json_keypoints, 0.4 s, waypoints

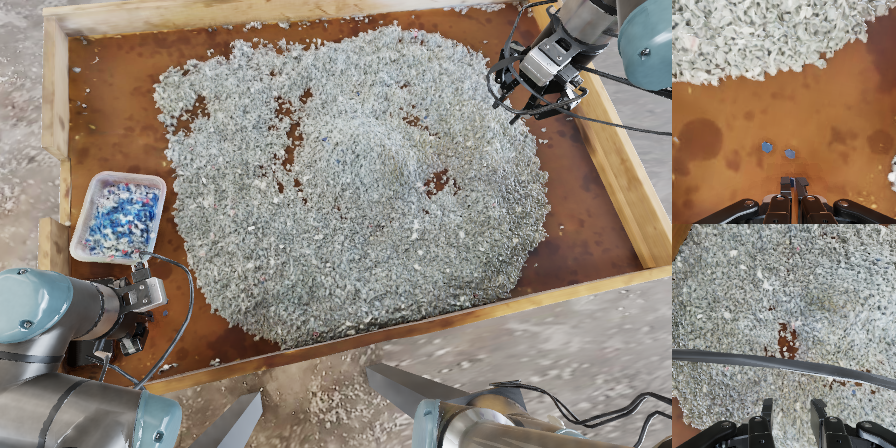R 548 -389 250, 0 0 -100, 87 48 0, 34. L 344 300 30, 0 1 -100, -99 -17 0, 7. Camera 252 19 730, 28 -14 -95, -20 -98 9
{"right": {"points": [547.2, -389.4, 369.7, 523.9, -402.5, 249.6, 571.5, -376.1, 249.8]}, "left": {"points": [344.0, 299.0, 150.2, 330.7, 297.4, 30.2, 356.8, 301.9, 30.2]}}

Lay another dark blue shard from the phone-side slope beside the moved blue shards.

{"right": {"points": [547.4, -388.9, 369.4, 524.3, -403.2, 249.5, 571.6, -376.5, 249.4]}, "left": {"points": [342.4, 301.3, 138.2, 321.7, 298.5, 18.2, 362.6, 305.5, 18.2]}}
